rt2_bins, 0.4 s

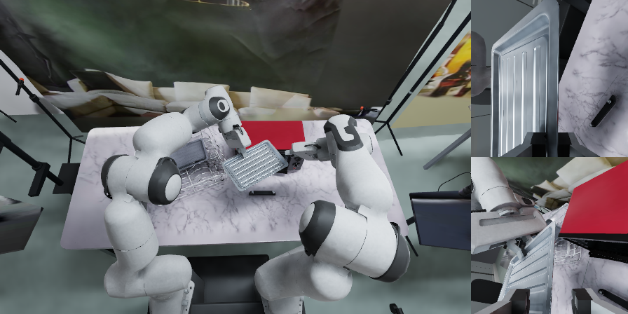R 425 -272 321, 17 86 -47, 28 -50 -82, 33. L 449 -90 289, -70 -38 -60, 53 29 -80, 7. Camera -113 -40 1241, 50 -2 -87, -4 -100 0

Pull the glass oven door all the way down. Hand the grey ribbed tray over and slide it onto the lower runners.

0 119 133 125 119 144 123 143 128 128 128 128 128 128 255
